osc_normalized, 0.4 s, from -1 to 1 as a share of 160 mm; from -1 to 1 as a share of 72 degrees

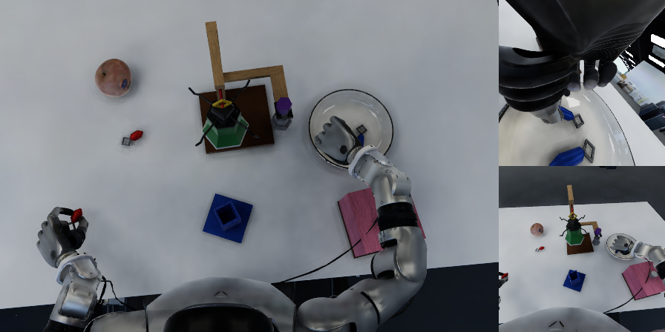R 368 -223 34, 39 -28 -88, -56 -83 1, 33, tips -13 -74 137, -13 -120 135, 0 -77 86, 15 -79 83, 27 -83 74. L 210 303 54, 65 -25 -72, 44 89 9, 15, tips 1 81 131, -1 110 130, 6 81 80, 21 84 75, 35 84 71. Camera 69 -38 956, 26 0 -97, -1 -100 0

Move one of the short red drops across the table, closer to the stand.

[0.000, 0.000, 0.000, 0.000, 0.000, 0.000, 0.31, 0.000, 0.000, 0.000, 0.000, 0.000, 0.000, 0.000, 0.000, 0.000, 0.000, 0.000, 0.000, 0.000, 0.000, 0.000, 0.159, -0.607, -0.024, -0.029, 0.077, -0.181, 0.86, 0.000, 0.000, 0.000, 0.000, 0.000, 0.000, 0.000, 0.000, 0.000, 0.000, 0.000, 0.000, 0.000, 0.000, 0.000]
